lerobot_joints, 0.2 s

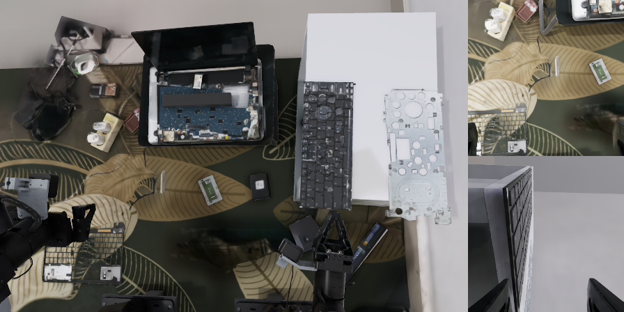R joints -48 39 16 27 -42 -90, 259 -303 407, 99 -10 5, -4 5 100, 55. L joints 12 78 97 -84 5 12, 279 225 444, 43 -1 -90, -3 -100 -1, 98. Camera 282 -194 1091, 15 12 -98, 0 -99 -12
{"right_j1.pos": -47.8, "right_j2.pos": 38.9, "right_j3.pos": 15.9, "right_j4.pos": 26.5, "right_j5.pos": -41.9, "right_j6.pos": -90.0, "right_grip.pos": 56, "left_j1.pos": 11.9, "left_j2.pos": 78.4, "left_j3.pos": 97.3, "left_j4.pos": -84.0, "left_j5.pos": 5.4, "left_j6.pos": 12.4, "left_grip.pos": 100}

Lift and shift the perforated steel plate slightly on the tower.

{"right_j1.pos": -58.3, "right_j2.pos": 39.9, "right_j3.pos": 15.2, "right_j4.pos": 25.0, "right_j5.pos": -52.6, "right_j6.pos": -90.5, "right_grip.pos": 57, "left_j1.pos": 11.9, "left_j2.pos": 78.4, "left_j3.pos": 97.3, "left_j4.pos": -84.0, "left_j5.pos": 5.4, "left_j6.pos": 12.4, "left_grip.pos": 100}
